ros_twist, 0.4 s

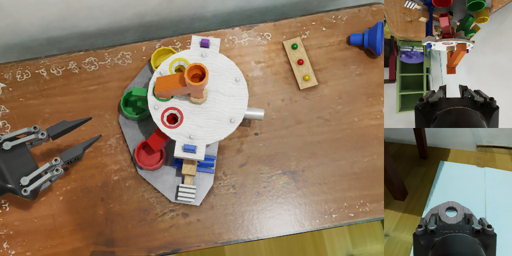R 331 -555 -181, 65 26 -71, 37 -93 0, 51. L 445 145 265, 50 -85 -14, 86 51 0, 27. Camera 308 -7 864, 23 2 -97, 0 -100 -2

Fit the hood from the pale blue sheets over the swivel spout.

right_twist: {linear: {x: 0.028, y: -0.003, z: 0.114}, angular: {x: 0.01, y: 0.01, z: 0.17}}
right_gripper: {position: 0.010}
left_twist: {linear: {x: 0.000, y: 0.000, z: 0.000}, angular: {x: 0.00, y: 0.00, z: 0.00}}
left_gripper: {position: 0.028}
